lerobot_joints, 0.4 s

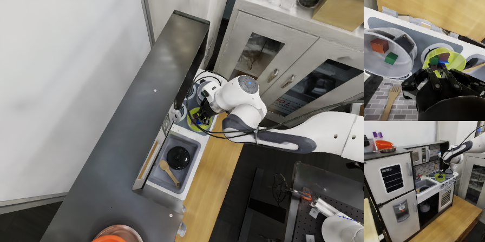R joints -38 52 22 -77 -4 142 -39, 770 -269 36, 36 10 -93, -26 97 0, 25. Camera 744 28 841, 11 -28 -95, -93 -36 0
{"j1.pos": -37.9, "j2.pos": 51.9, "j3.pos": 21.6, "j4.pos": -76.7, "j5.pos": -4.3, "j6.pos": 142.1, "j7.pos": -39.3, "grip.pos": 28}

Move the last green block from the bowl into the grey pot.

{"j1.pos": -38.1, "j2.pos": 49.8, "j3.pos": 21.9, "j4.pos": -76.7, "j5.pos": -4.0, "j6.pos": 140.0, "j7.pos": -38.9, "grip.pos": 0}
